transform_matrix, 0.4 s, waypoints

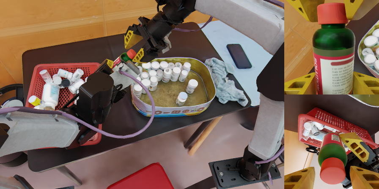R 338 1 214, -7 64 -76, -92 -34 -20, 42. L 326 50 158, 90 -38 -21, -43 -70 -57, 39. Camera -59 78 640, 50 -16 -85, -17 -98 8
right matrix: 0.387 -0.920 -0.067 0.338 -0.689 -0.336 0.642 0.001 -0.613 -0.203 -0.763 0.214; gripper: 0.042
left matrix: -0.066 -0.428 0.901 0.326 -0.608 -0.699 -0.376 0.050 0.791 -0.573 -0.215 0.158; gripper: 0.039

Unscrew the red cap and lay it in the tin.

right matrix: 0.388 -0.919 -0.065 0.338 -0.691 -0.336 0.640 0.000 -0.610 -0.204 -0.766 0.213; gripper: 0.011
left matrix: -0.065 -0.429 0.901 0.326 -0.609 -0.698 -0.376 0.050 0.791 -0.573 -0.216 0.158; gripper: 0.025
